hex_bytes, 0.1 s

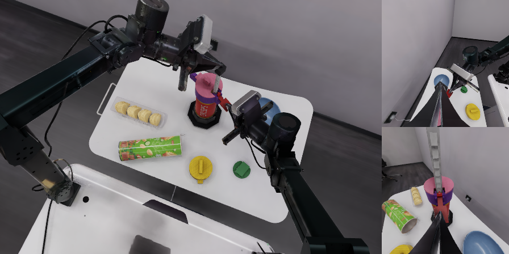R 109 694 279, -59 33 74, 78 0 63, 0. L 61 539 320, 93 34 -12, -12 -2 -99, 0. Camera 912, 0 95 30, 100 0 0

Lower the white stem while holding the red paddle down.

81C7F87FE81281E7EEFFF7A380081B800800800FFF
